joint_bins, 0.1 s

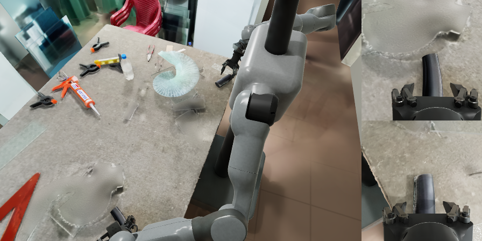R joints 45 -39 -110 113 7 -10 -53, 178 -402 44, 20 35 -92, 87 -49 1, 76. L joints 73 -28 -41 -60 -12 13 61, 365 631 40, 43 -25 -87, -51 -86 0, 75. Camera 67 662 1097, 20 -50 -84, -93 -38 0

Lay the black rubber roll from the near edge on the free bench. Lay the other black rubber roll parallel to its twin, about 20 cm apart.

129 128 126 128 128 128 129 217 126 127 130 129 129 128 128 210
